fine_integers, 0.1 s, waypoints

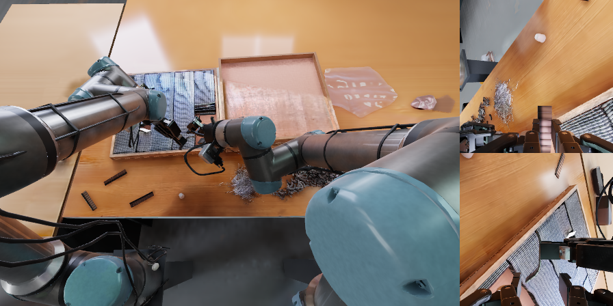R 420 142 112, 37 60 -71, 37 60 71, 48. L 415 195 88, -38 -60 -70, 37 60 -71, 18. Camera 48 24 787, 42 1 -91, -1 -100 -2
42030,14173,11172,7476,26200,10830,4812,41510,19451,8805,-7457,-26119,10859,1757

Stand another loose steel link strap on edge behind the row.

42022,14244,11218,7456,26188,10734,4790,42063,19120,8682,-7446,-26156,10847,8
